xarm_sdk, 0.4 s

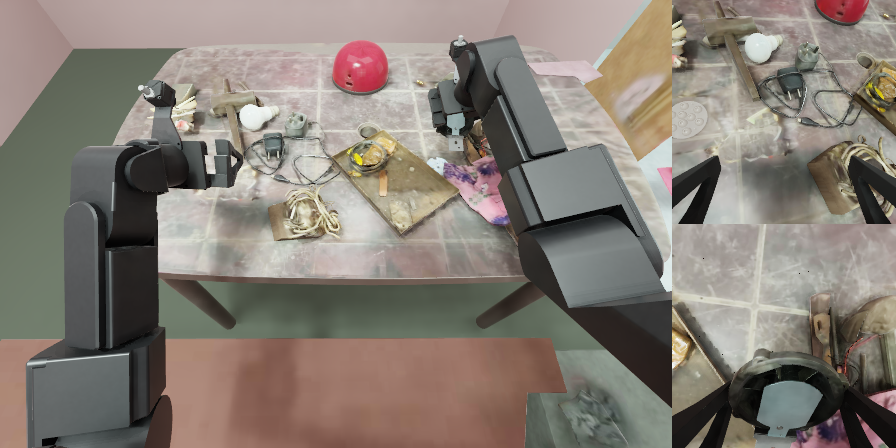R 717 -217 99, 33 -8 -94, 12 -98 13, 78. L 556 237 153, 71 -22 -67, -16 -98 15, 99. Base. Camera 219 26 531, 49 0 -87, 1 -100 0
right.set_servo_cartesian([716.9, -217.1, 99.1, 172.3, -18.5, 9.5])
right.set_gripper_position(667)
left.set_servo_cartesian([556.2, 237.0, 152.5, 167.0, -46.8, 0.4])
left.set_gripper_position(844)
base.move(0.0, 0.0, 0.0)

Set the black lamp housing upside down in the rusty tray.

right.set_servo_cartesian([692.3, -201.9, 116.3, 182.8, -26.5, 9.1])
right.set_gripper_position(323)
left.set_servo_cartesian([555.0, 194.3, 166.3, 158.5, -43.2, -0.4])
